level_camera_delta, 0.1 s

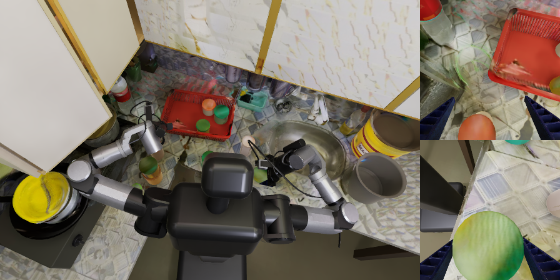R 267 1191 434, -52 85 2, 5 0 100, 90. L -252 1061 640, -10 73 68, 99 0 15, 102. Camera 1269, 1 88 47, 100 -1 0

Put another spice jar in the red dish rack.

R500500500500500500459 L500500500500500500501
